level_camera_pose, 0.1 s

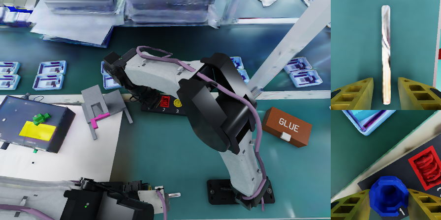R -58 555 300, 17 96 23, 80 0 -61, 42. L -49 577 -37, 45 89 5, 13 -1 -99, 30. Camera 590, 0 91 41, 100 0 0
R485639325517596523580500439042 L488644241545589505513499401030

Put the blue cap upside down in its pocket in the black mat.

R485639325517596522580500439056 L487645241543590505513500401030
